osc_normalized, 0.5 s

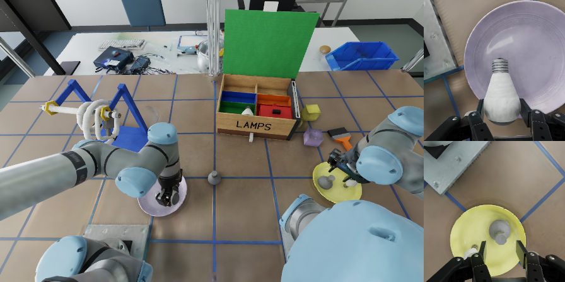R 280 -447 107, 0 0 -100, 70 71 0, 50. L 207 162 64, -26 8 -96, 91 -33 -27, 55. Camera 1 -5 750, 55 3 -83, 1 -100 -2

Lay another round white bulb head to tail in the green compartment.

[0.000, 0.000, 0.000, 0.000, 0.000, 0.000, -0.14, 0.039, -0.028, 0.141, 0.001, 0.003, 0.115, 0.66]
